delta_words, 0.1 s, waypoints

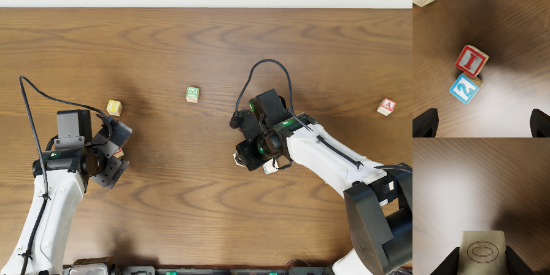R 93 869 252, -36 93 5, 79 27 56, 30. L -229 821 230, 3 95 32, 83 16 -53, 70. Camera 920, 0 95 33, 100 0 0

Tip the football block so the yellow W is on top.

R left 25 up 14 near 8 tipnear 4 cw 8 tipright 5 close 10 L right 2 down 2 away 16 tipnear 5 cw 8 tipleft 5 close 1
